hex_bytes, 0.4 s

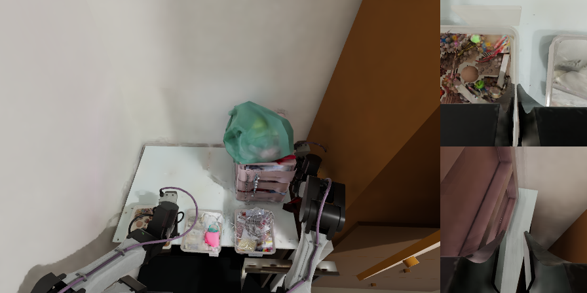R 289 809 640, -21 25 95, 98 10 19, 22. L -185 828 352, 2 70 71, 100 0 -2, 3. Camera 868, 0 74 67, 100 1 0

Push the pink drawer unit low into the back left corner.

7ED71482580C8017F1B70800800800800800800FFF
